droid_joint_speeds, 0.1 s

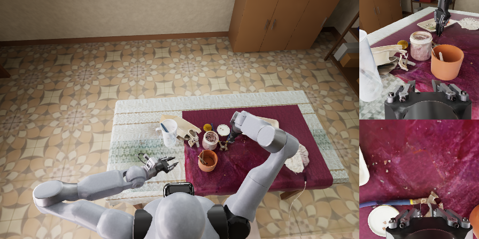R joints -107 -61 34 88 -92 21 36, 503 -355 70, 5 6 -100, -84 54 -1, 19. L joints -33 -21 83 -140 -85 20 -21, 368 2 148, 47 -67 -57, -82 -57 0, 35. Camera -97 5 1281, 55 -3 -83, -7 -100 0

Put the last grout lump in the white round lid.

[0.52, 0.10, -0.19, 0.97, 0.02, 0.14, -0.49, 0.79, 0.00, 0.00, 0.00, 0.00, 0.00, 0.00, 0.00, 0.60]
